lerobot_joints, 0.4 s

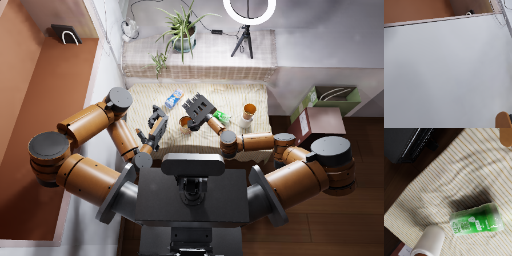R joints 137 -96 14 69 -34 -57 -114, 429 -23 129, 0 -21 -98, -100 -4 0, 108, tips -94 -60 160, -147 -174 146, -123 -195 144, -37 -90 43, -19 -109 34. L joints -159 -101 22 106 5 -119 158, 365 267 194, 45 87 -20, 86 -36 35, 116, tips -96 58 161, -153 181 143, -127 202 140, -37 90 41, -19 109 33. Camera -221 3 1391, 42 0 -91, 1 -100 1
{"right_j1.pos": 137.4, "right_j2.pos": -95.5, "right_j3.pos": 13.8, "right_j4.pos": 68.8, "right_j5.pos": -33.6, "right_j6.pos": -57.2, "right_j7.pos": -113.8, "right_grip.pos": 72, "right_thumb_x.pos": -94.1, "right_thumb_y.pos": -60.2, "right_thumb_z.pos": 159.6, "right_index_x.pos": -146.7, "right_index_y.pos": -174.0, "right_index_z.pos": 146.4, "right_middle_x.pos": -122.5, "right_middle_y.pos": -195.4, "right_middle_z.pos": 143.9, "right_ring_x.pos": -36.9, "right_ring_y.pos": -89.9, "right_ring_z.pos": 43.1, "right_little_x.pos": -19.1, "right_little_y.pos": -109.1, "right_little_z.pos": 34.2, "left_j1.pos": -159.0, "left_j2.pos": -100.5, "left_j3.pos": 22.1, "left_j4.pos": 105.8, "left_j5.pos": 4.8, "left_j6.pos": -118.9, "left_j7.pos": 157.8, "left_grip.pos": 77, "left_thumb_x.pos": -95.6, "left_thumb_y.pos": 57.9, "left_thumb_z.pos": 161.0, "left_index_x.pos": -152.8, "left_index_y.pos": 181.4, "left_index_z.pos": 142.6, "left_middle_x.pos": -127.5, "left_middle_y.pos": 201.7, "left_middle_z.pos": 139.9, "left_ring_x.pos": -37.2, "left_ring_y.pos": 90.5, "left_ring_z.pos": 41.2, "left_little_x.pos": -18.8, "left_little_y.pos": 109.0, "left_little_z.pos": 33.3}

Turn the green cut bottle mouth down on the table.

{"right_j1.pos": 143.3, "right_j2.pos": -103.4, "right_j3.pos": 9.2, "right_j4.pos": 58.6, "right_j5.pos": -22.2, "right_j6.pos": -77.7, "right_j7.pos": -133.3, "right_grip.pos": 67, "right_thumb_x.pos": -94.4, "right_thumb_y.pos": -61.2, "right_thumb_z.pos": 159.0, "right_index_x.pos": -139.8, "right_index_y.pos": -167.0, "right_index_z.pos": 149.7, "right_middle_x.pos": -116.0, "right_middle_y.pos": -188.3, "right_middle_z.pos": 147.3, "right_ring_x.pos": -37.2, "right_ring_y.pos": -90.1, "right_ring_z.pos": 42.6, "right_little_x.pos": -19.2, "right_little_y.pos": -109.3, "right_little_z.pos": 34.4, "left_j1.pos": -159.0, "left_j2.pos": -100.5, "left_j3.pos": 22.1, "left_j4.pos": 105.8, "left_j5.pos": 4.8, "left_j6.pos": -118.9, "left_j7.pos": 157.8, "left_grip.pos": 77, "left_thumb_x.pos": -94.9, "left_thumb_y.pos": 57.7, "left_thumb_z.pos": 161.1, "left_index_x.pos": -152.9, "left_index_y.pos": 181.5, "left_index_z.pos": 142.7, "left_middle_x.pos": -127.8, "left_middle_y.pos": 202.1, "left_middle_z.pos": 139.7, "left_ring_x.pos": -37.2, "left_ring_y.pos": 90.4, "left_ring_z.pos": 41.2, "left_little_x.pos": -18.7, "left_little_y.pos": 109.0, "left_little_z.pos": 33.6}
